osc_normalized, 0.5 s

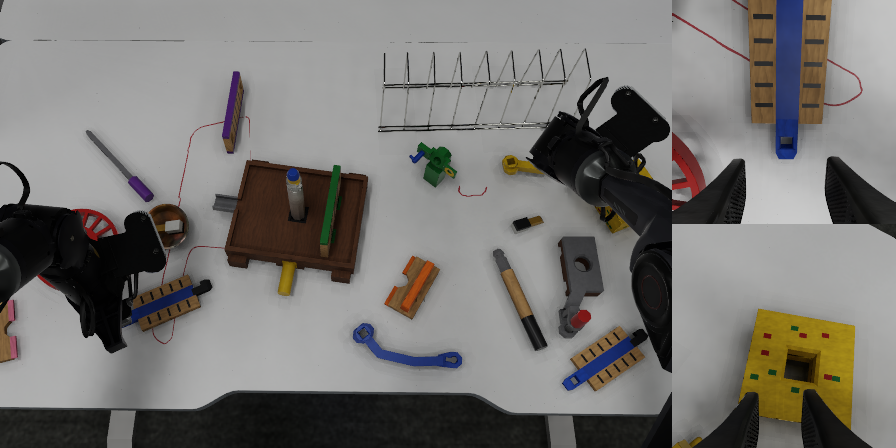R 423 -373 84, 28 -58 -77, -85 -52 8, 23. L 236 282 64, 0 0 -100, -90 -44 1, 42. Camera -7 -10 853, 42 1 -91, 2 -100 -1

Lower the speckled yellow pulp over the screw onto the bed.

[-0.035, -0.072, -0.042, 0.055, -0.040, -0.152, 0.54, 0.000, 0.000, 0.000, 0.000, 0.000, 0.000, 0.17]
